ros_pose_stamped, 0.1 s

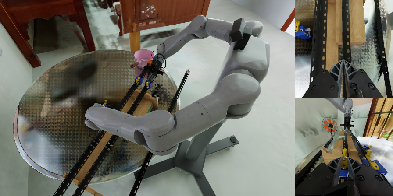R 445 -74 134, 1 95 -31, 100 0 4, 11. L 461 317 107, 0 -31 -95, -100 1 0, 2. Camera 120 640 940, 26 -56 -78, -91 -42 0
right_pose: {position: {x: 0.4449, y: -0.0735, z: 0.1341}, orientation: {x: -0.563, y: -0.581, z: -0.425, w: 0.406}}
right_gripper: {position: 0.0105}
left_pose: {position: {x: 0.4612, y: 0.3168, z: 0.1070}, orientation: {x: 0.696, y: -0.701, z: 0.111, w: 0.112}}
left_gripper: {position: 0.0020}

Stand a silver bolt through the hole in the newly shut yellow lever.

right_pose: {position: {x: 0.4453, y: -0.0742, z: 0.1341}, orientation: {x: -0.565, y: -0.579, z: -0.427, w: 0.405}}
right_gripper: {position: 0.0255}
left_pose: {position: {x: 0.4612, y: 0.3169, z: 0.1070}, orientation: {x: 0.696, y: -0.701, z: 0.111, w: 0.112}}
left_gripper: {position: 0.0000}
